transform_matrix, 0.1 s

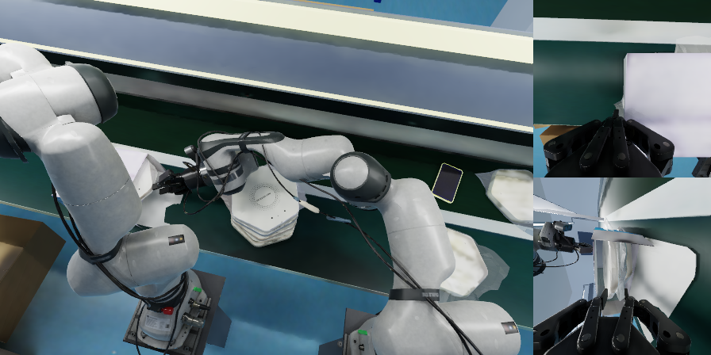R 291 473 80, -35 88 -32, 11 -30 -95, 38. L 278 801 106, -17 -1 -99, 3 -100 1, 0. Camera -116 1 1003, 50 12 -86, 23 -97 0
right matrix: 0.931 0.113 -0.347 0.291 0.365 -0.304 0.880 0.473 -0.006 -0.946 -0.325 0.080; gripper: 0.038
left matrix: 0.985 0.029 -0.168 0.278 0.027 -1.000 -0.014 0.801 -0.169 0.009 -0.986 0.106; gripper: 0.000

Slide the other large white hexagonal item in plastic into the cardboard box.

right matrix: 0.930 0.113 -0.349 0.291 0.367 -0.303 0.880 0.473 -0.006 -0.946 -0.323 0.080; gripper: 0.036
